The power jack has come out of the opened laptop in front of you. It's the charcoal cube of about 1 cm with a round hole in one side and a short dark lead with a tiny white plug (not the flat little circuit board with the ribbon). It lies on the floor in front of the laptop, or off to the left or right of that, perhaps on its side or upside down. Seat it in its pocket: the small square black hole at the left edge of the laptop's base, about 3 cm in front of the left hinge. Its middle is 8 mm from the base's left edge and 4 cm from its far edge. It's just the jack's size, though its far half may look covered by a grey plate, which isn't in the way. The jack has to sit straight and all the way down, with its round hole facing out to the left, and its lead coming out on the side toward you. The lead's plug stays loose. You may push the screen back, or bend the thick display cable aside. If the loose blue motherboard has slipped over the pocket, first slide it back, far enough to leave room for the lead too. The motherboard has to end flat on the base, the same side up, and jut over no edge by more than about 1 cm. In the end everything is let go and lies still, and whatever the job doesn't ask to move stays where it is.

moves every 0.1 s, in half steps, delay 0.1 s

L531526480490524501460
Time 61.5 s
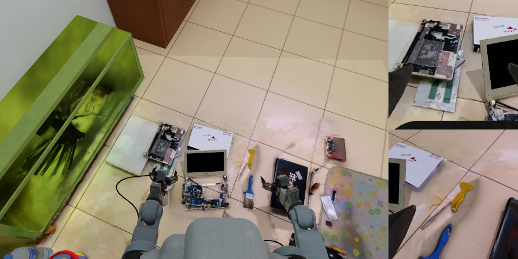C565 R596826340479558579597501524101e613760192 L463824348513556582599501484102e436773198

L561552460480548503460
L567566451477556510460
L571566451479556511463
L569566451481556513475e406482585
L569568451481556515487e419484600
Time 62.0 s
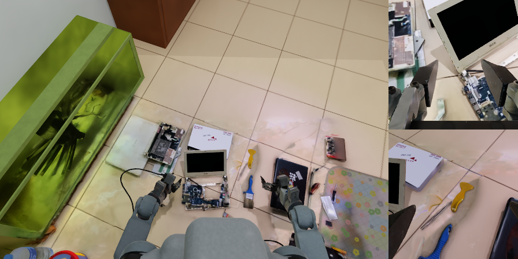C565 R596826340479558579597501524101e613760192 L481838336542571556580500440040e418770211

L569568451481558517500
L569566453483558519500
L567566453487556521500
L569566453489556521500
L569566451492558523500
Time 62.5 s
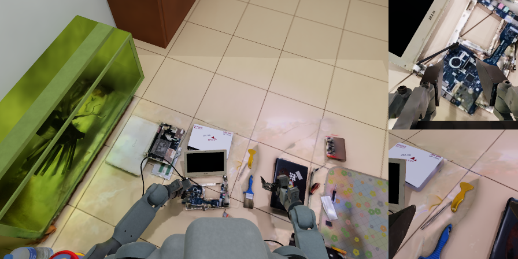C565 R596826340479558579597501524101e613760192 L499855322549585521539500408037e409769237

L567564455494558524500
L571564453496558524500
L569566455498556522500
L546566467499538516500
L521566483501520510500e549520519
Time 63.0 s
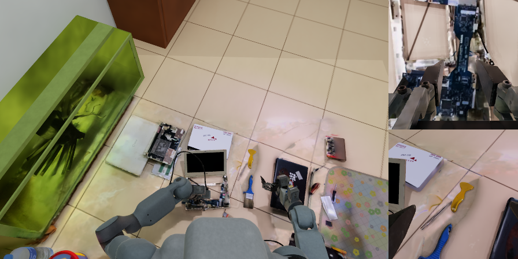C565 R596826340479558579597501524101e613760192 L516871311536593498492501400037e418773259

L501542492498508506500e526514500
L500514494
L498502504
hold
hold
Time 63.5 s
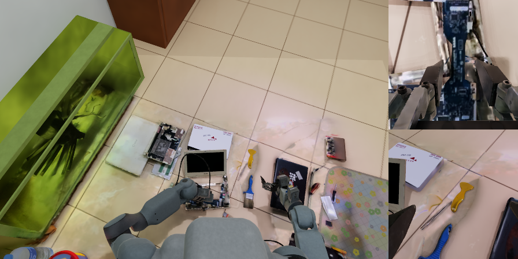C565 R596826340479558579597501524101e613760192 L516876310533594496488499401037e423775261

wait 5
L500504500
L500510498
L500514498
L500516498
L500516496
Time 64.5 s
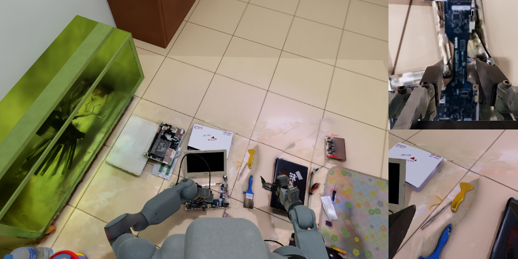C565 R596826340479558579597501524101e613760192 L516878310534594496488500401037e424775261

L498516496e511510485
L498516496e511510483
L500516494
L498510496
L500504498
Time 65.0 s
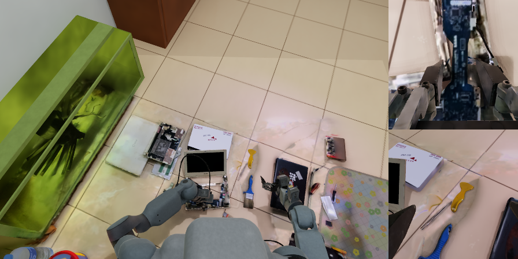C565 R596826340479558579597501524101e613760192 L516881310533594496488500401037e426777259

hold
hold
L500500500
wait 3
L500500500500500500493
L500498500500500500493
L500498500500500500465
L500500500500500500468
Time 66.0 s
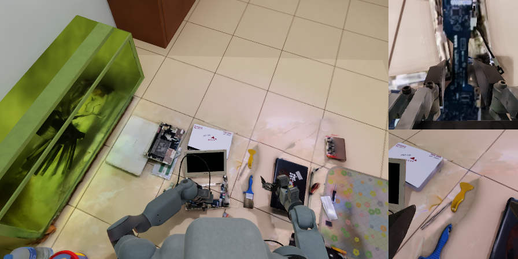C565 R596826340479558579597501524101e613760192 L516881310533594496488500401020e426777259

L500500500500500500480
L500500500500500500483
L500500500500500500483
L500500500500500500483
L500496498
L500492498
L510492497500494500490
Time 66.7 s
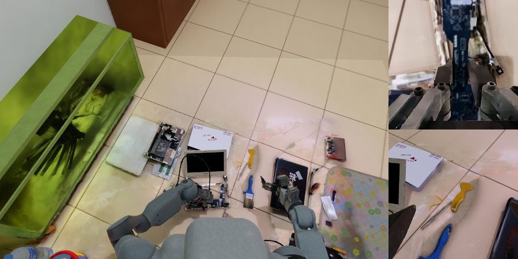C565 R596826340479558579597501524101e613760192 L516881310533594496489500401018e427777258

L520496495500488500490
L526498494502488498490e522518468
L522496495500490498490e522516466
L518496495500488498490
L518496499500490498490
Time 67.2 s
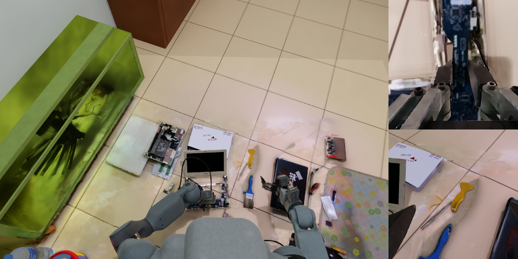C565 R596826340479558579597501524101e613760192 L520881309533594500499500400018e430779254

L518498497500490498490
L512498501500492500490
L508498499
L506498502e515508483
Le513506483
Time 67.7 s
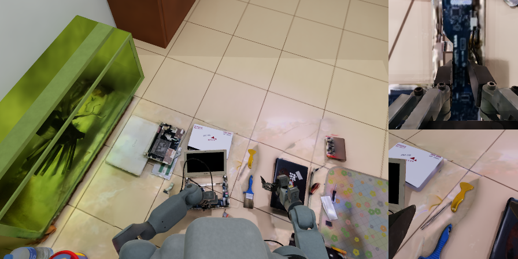C565 R596826340479558579597501524101e613760192 L522881309533594501503500400018e432781251

hold
hold
hold
hold
hold
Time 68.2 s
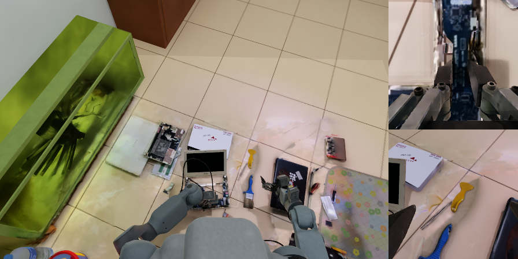C565 R596826340479558579597501524101e613760192 L522881309533594501504500400018e434781250

hold
hold
hold
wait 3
L500500500500500500517
L500500500500500500517
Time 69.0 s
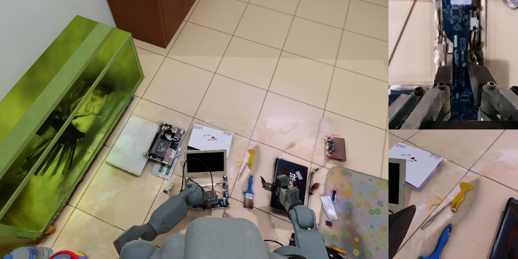C565 R596826340479558579597501524101e613760192 L522881308533594501504500400019e434782250

L500500500500500500514
L500500500500500500505
hold
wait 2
L500462498500516500500
L498422498500530500500
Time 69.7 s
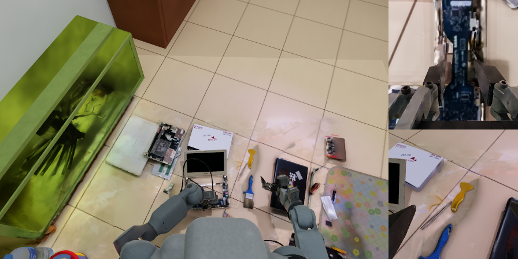C565 R596826340479558579597501524101e613760192 L522879307533594498500498400033e432780252

L479430511504550500491
L459460509504564500491e460468563
L424488507502566502493e458462557
L412498506502566502500
L402502507502566504500
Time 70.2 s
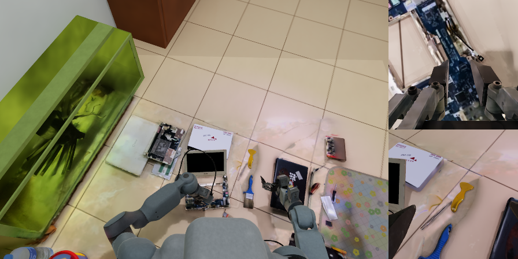C565 R596826340479558579597501524101e613760192 L510868308529594483447501415025e422772265

L406502504500566504500
L406502506502566504500
L404502505502566504500e469452548
L404502503500566504500e469450548
L406500504502566502500
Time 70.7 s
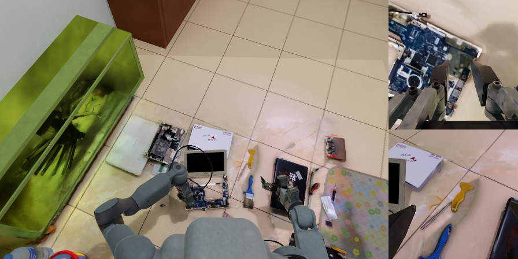C565 R596826340479558579597501524101e613760192 L487868308513594470407501463025e414762277

L406500506502566502500
L408500502500566502500
L410500504502566502500e473402580
L408500502502564502500e487342633
L388500502502574504500e525314655
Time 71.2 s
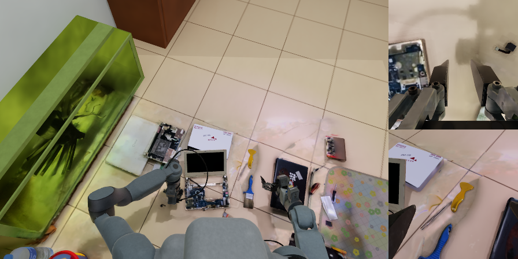C565 R596826340479558579597501524101e613760192 L469868309497595470402503519025e411747289

L370502499500578506500e541340624
L389524494501558508500e543408577
L421544489499528508500e536476534
L471534490498508504500
L488512499
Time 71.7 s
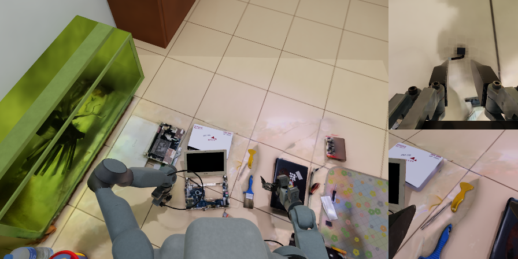C565 R596826340479558579597501524101e613760192 L451875308483595474416500554025e417727308

L496502502
hold
hold
L496516498500502500500
L496530494500504500500
L493536490500504500500e535508516
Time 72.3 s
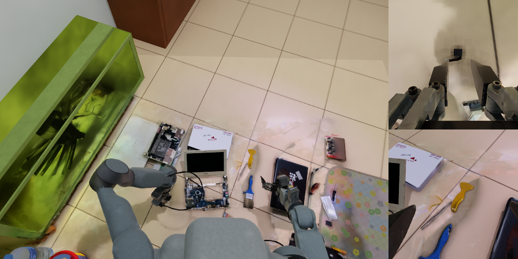C565 R596826340479558579597501524101e613760192 L451877308483595475417500555025e419729308

L493534492500504500500e542502521
L488528497
L488526497
L492520495e529500512
L496512496e533492520
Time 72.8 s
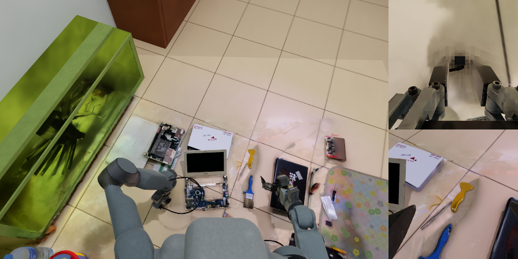C565 R596826340479558579597501524101e613760192 L450884306483595474417500556024e425731311

L494508498500502500476
L496508498502500500476
L494506498502500500486
L494504500502500500490
L494504500502500500490
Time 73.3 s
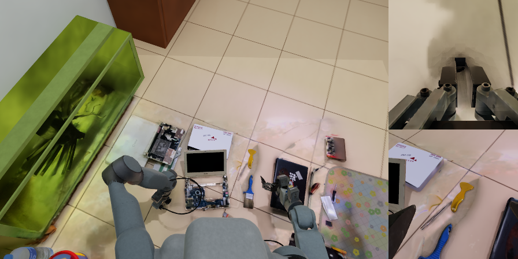C565 R596826340479558579597501524101e613760192 L450884306483595474418501557010e428729313

L494504500500500500490
L494482500
L494460500
L498468498e501464514
L504488496e511482511
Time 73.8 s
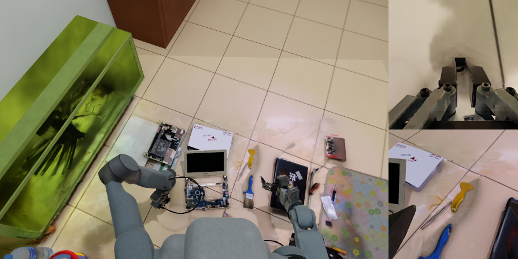C565 R596826340479558579597501524101e613760192 L449880307483595475417500556010e427726313

L500498496
hold
hold
L502490496500472500490
L504482494500444500490
L507486491502436500490
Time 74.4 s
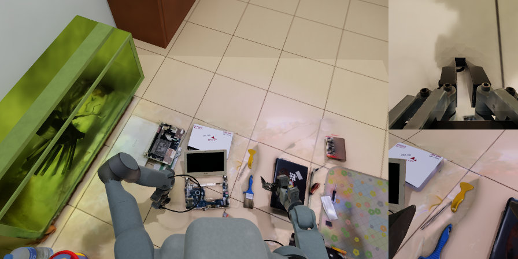C565 R596826340479558579597501524101e613760192 L449878305488595471408500539011e424724313

L517492485502436500490e461496481
L522498472500436500490e462502477
L520498471500438500490
L520498469500436498490
L522498470500436498490
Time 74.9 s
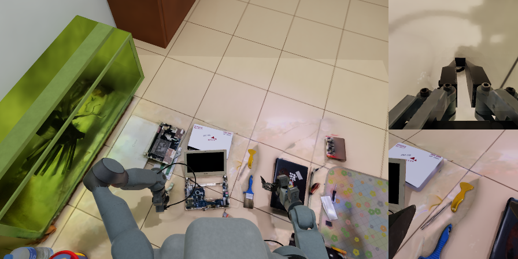C565 R596826340479558579597501524101e613760192 L454877299506595471402500479011e412724305

L522500468498436500490
L524498468498436498490
L522498468500436498490e444514442
L522498468500436500490e445516436
L528498466500436498490
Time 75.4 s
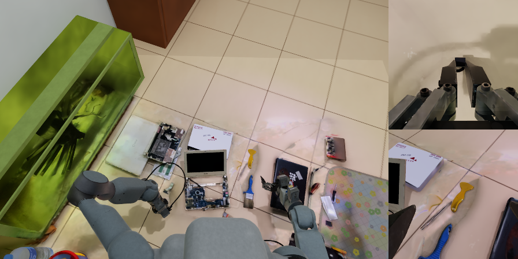C565 R596826340479558579597501524101e613760192 L458877292521596479431499427011e400726293

L528496470500436496490
L524496468498436498490
L524498468500436500490
L526498466500436498490
L524496464498436498490
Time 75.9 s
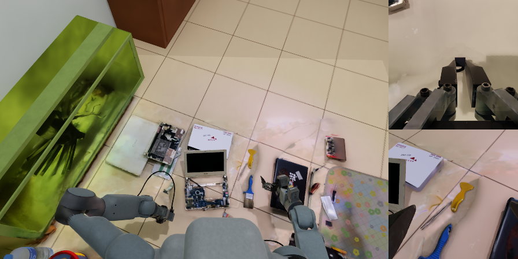C565 R596826340479558579597501524101e613760192 L464877286530595496485500401011e391731280

L516516473500450500490
L517534479500462498490e501542462
L507536487498480500490e506536476
L498528496
L496516506
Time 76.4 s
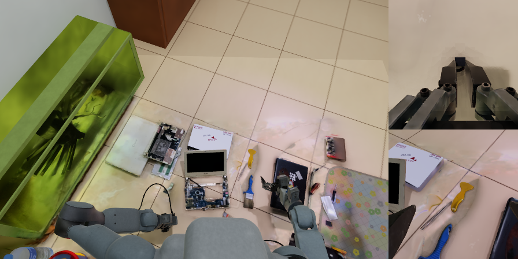C565 R596826340479558579597501524101e613760192 L468882281530595504513500401011e390737271

L496510504
L498504502
hold
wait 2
L500500502502500498514
L500500502502500500514
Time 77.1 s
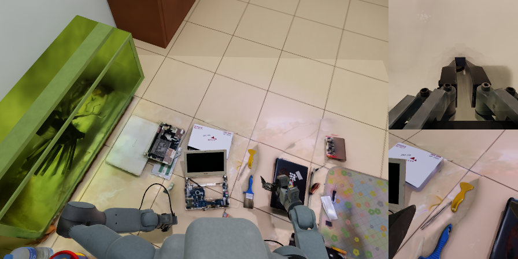C565 R596826340479558579597501524101e613760192 L468883281531595504513500401012e390739271

L496502502500500502512
hold
hold
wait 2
L494478500
L488456499500500498500
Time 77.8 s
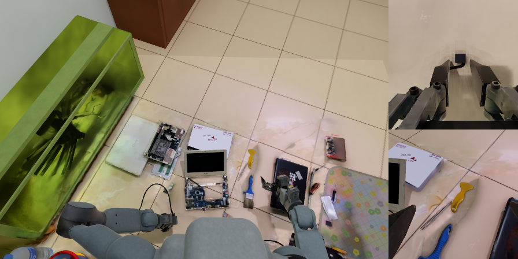C565 R596826340479558579597501524101e613760192 L467882282530595504514500401023e389737270

L480444495504500474500
L479442491507500449500
L447472486506500443500
L443498488508500439500
L459534491505500460500
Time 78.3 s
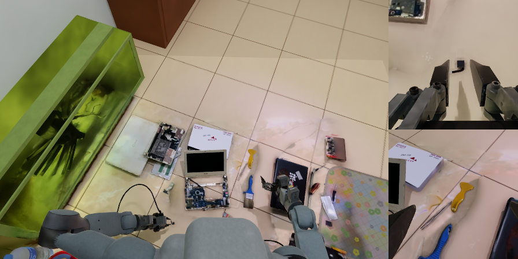C565 R596826340479558579597501524101e613760192 L464869282568572510513501401023e383731263

L481558493502500476500e536578496
L500540496501500490500e524552492
L490520499
L492504499
L496502498
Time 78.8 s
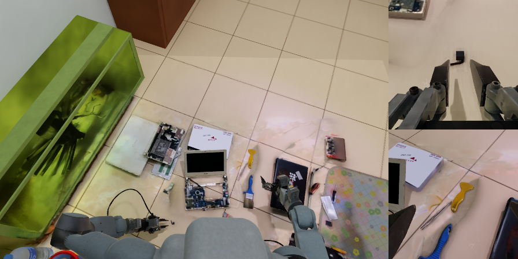C565 R596826340479558579597501524101e613760192 L463876281576564511514501401023e387740262

L496502498
L496502498
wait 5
L514512499
L528524498500498500500
L538524499
L530522502
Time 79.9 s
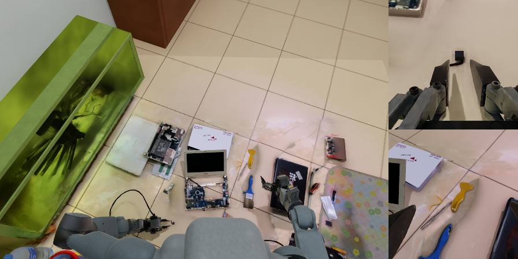C565 R596826340479558579597501524101e613760192 L466880280575565511514500401023e389743262

L516514505
L508508503e503512488
L506506504e501510484
L506502502500498500476
L504500500500500500476
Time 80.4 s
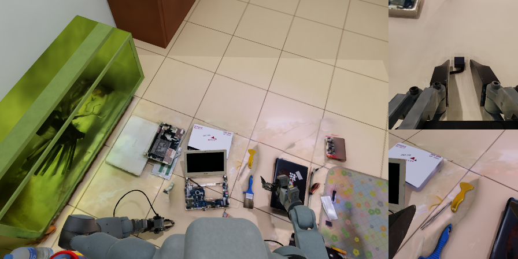C565 R596826340479558579597501524101e613760192 L468883281575565512515501401015e391746261

L504498500500500498486
L504498500500500498491
L504498500500500498491
L506498500500500498491
L504476500
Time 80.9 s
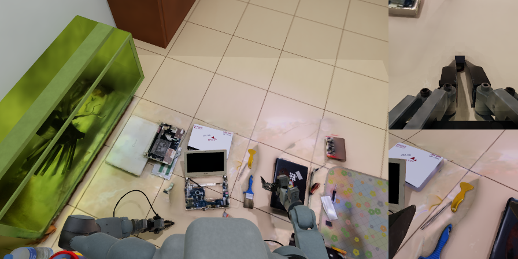C565 R596826340479558579597501524101e613760192 L468883281575565512515501401010e390745261

L502456502
L502466502
L508486499
L504496500
hold
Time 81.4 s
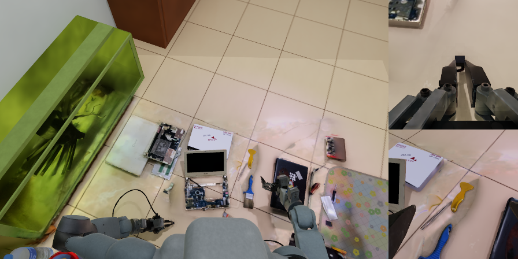C565 R596826340479558579597501524101e613760192 L469877281576564512515500401010e387740260

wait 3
L498492500494486526491
L498484500487472551491
L526466496485468549491
L538472495483470547491
L528480498477470548491
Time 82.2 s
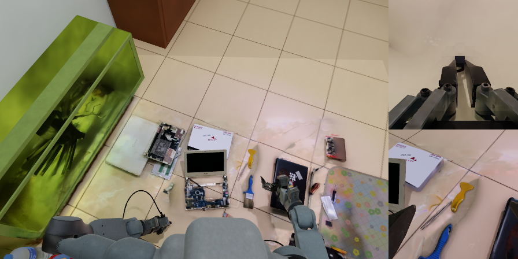C565 R596826340479558579597501524101e613760192 L464877281538591516537501407010e385736261

L526484502475470548491
L525486508475470546491
L520490507471470544491
L512494505467470544491e617500692
L487498513462470555491e653476718
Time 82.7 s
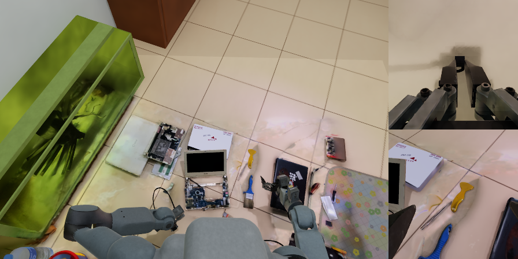C565 R596826340479558579597501524101e613760192 L470875279500600495562496422010e400744277

L477514520462472555491e670472693
L474530526465474550491e679474662
L473536538482486535491e635480605
L475536546501498516491e571490545
L481522511
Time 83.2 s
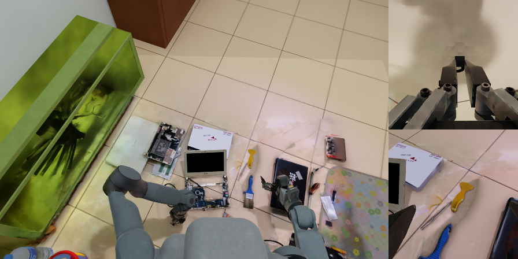C565 R596826340479558579597501524101e613760192 L468881281475593471574499433010e427741306

L494510500
L500506502e519490515
L500504500e519488515
L496502504
L496502502
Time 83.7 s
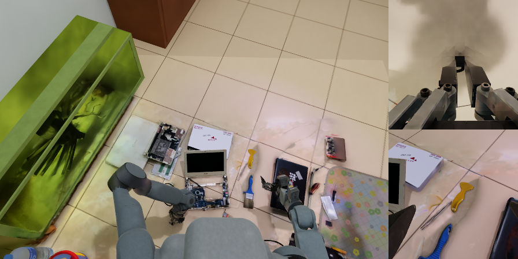C565 R596826340479558579597501524101e613760192 L467882281475592471574499432010e431740309

hold
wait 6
L500500500500500500515
L500500500500500500515
L500500500502500500512
hold
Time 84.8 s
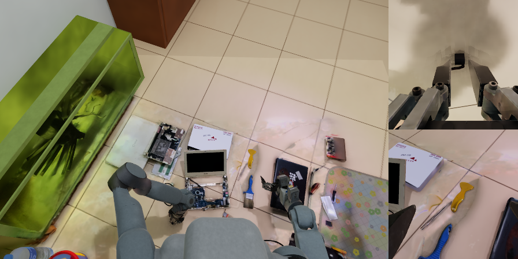C565 R596826340479558579597501524101e613760192 L467882282475593472574500433023e431740309

hold
hold
hold
L504476506
L511454513502500498500
L509448509524500476500
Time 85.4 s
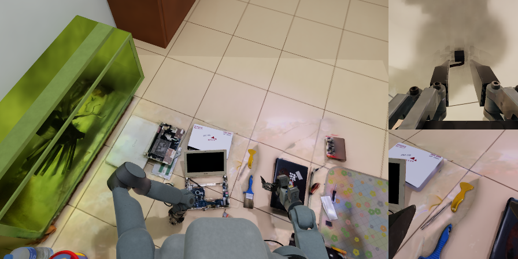C565 R596826340479558579597501524101e613760192 L468878282475593473574500433023e426737307

L504452498545500459500e388434472
L489468457543500453500e382456444
L490486449543502453500
L479498449545500455500
L478502447545500455500
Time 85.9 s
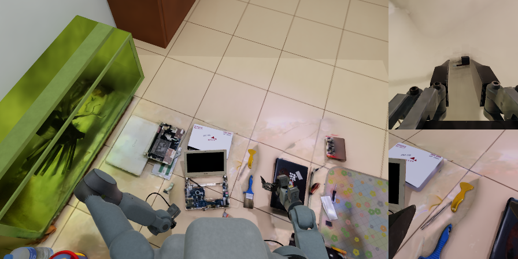C565 R596826340479558579597501524101e613760192 L467872283516597520574502432023e404731294

L473506452543498455500
L463510460545498457500e461560400
L460514467549500459500e477578391
L458520469549498461500
L475538492534498474500
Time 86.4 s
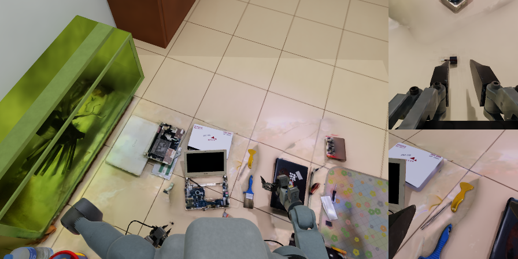C565 R596826340479558579597501524101e613760192 L465871274554563556573498431023e393743268

L481554515523496484500e488552270
L486536525516494493500e499532342
L473522518510494499500e503516404
L470514506502494502500
L492502505
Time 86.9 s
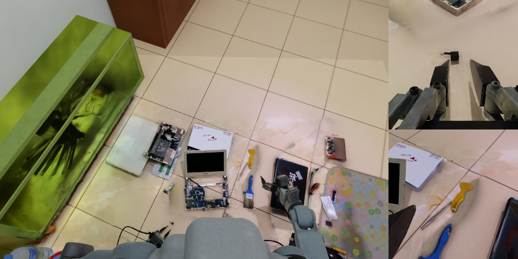C565 R596826340479558579597501524101e613760192 L463878276557554562574500433023e391752238

L498500504
hold
hold
L509512509500494500500
L517524517500488500500
L521526519500492500500
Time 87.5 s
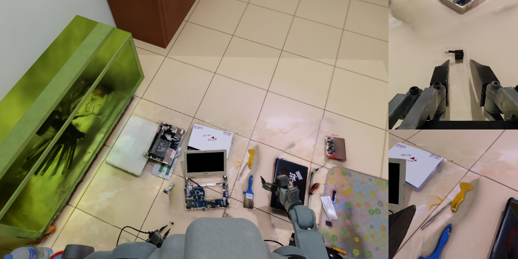C565 R596826340479558579597501524101e613760192 L465880278554553565577500436023e392754236

L513522519e519520481
L503514516e508510477
L499506510
L502506502
L502504502500500500476
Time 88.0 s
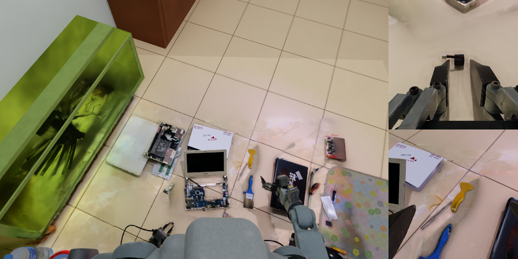C565 R596826340479558579597501524101e613760192 L467883281553553566578500437023e395757233

L502502502500500500476e503502490
L498500502502500502486
L498500500500500502491
L500502498500500500491
L500500500500500500491
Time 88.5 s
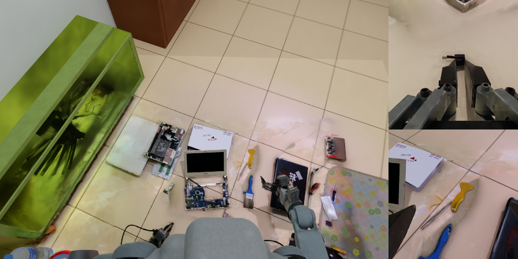C565 R596826340479558579597501524101e613760192 L467883281553553566578500437010e395757232

L500478500
L500456500
L502466500
L506486500
L504496500
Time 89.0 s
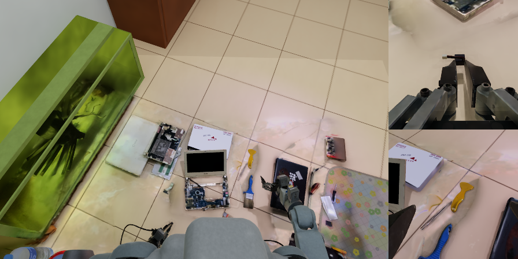C565 R596826340479558579597501524101e613760192 L467878281553554566577500437010e392753233

hold
hold
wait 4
L502482500489522511490
L502464500479546521490
L508454532480552523491
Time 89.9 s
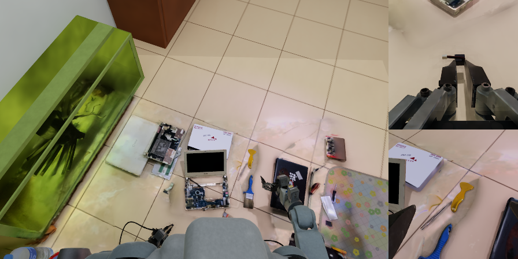C565 R596826340479558579597501524101e613760192 L465876279557564551566501425010e388747237

L529464540482554523490
L533472550486554525490
L526482556488554529491
L526484560492554531491
L528486562496554532490e522524555
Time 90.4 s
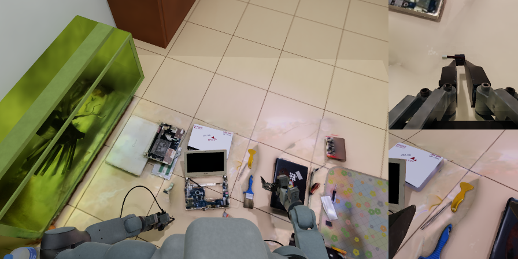C565 R596826340479558579597501524101e613760192 L469872289551585510520499402010e384737252

L532486558500554532490e532534562
L530486560502552532490
L528488558506554532490
L528490554508556532490
L521492551510554531490
